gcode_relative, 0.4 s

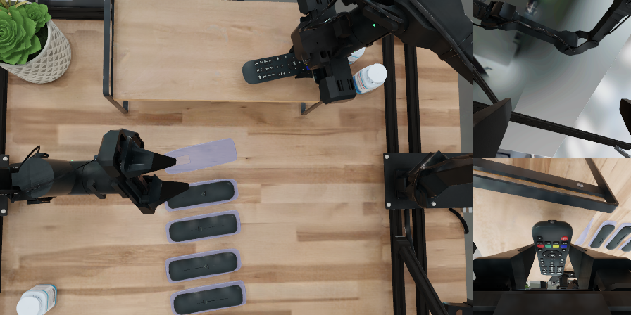R 218 -167 197, -10 46 -88, -98 -22 0, 42. L 17 47 234, 1 -98 22, 45 20 87, 79. Camera -1 3 851, 8 -9 -99, -1 -100 9

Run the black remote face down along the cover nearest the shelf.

T1 G91 G1 X0.2 Y-0.3 Z5.9 A0.0 B-0.2 C0.1 S0.0
T2 G91 G1 X0.0 Y0.0 Z0.0 A0.0 B0.0 C0.0 S78.6
